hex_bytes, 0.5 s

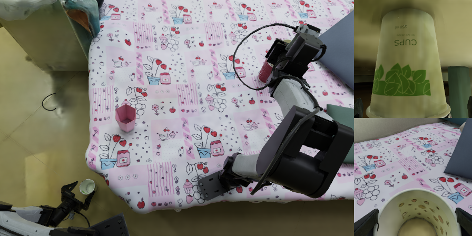R 412 480 488, 43 31 85, 89 -1 -45, 70. L -365 1075 91, 37 56 74, -89 0 45, 97. Camera 1161, 8 91 41, 100 -8 0

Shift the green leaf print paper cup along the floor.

79D81D8537FA80680B4BA8017F383E8017FF7FE000
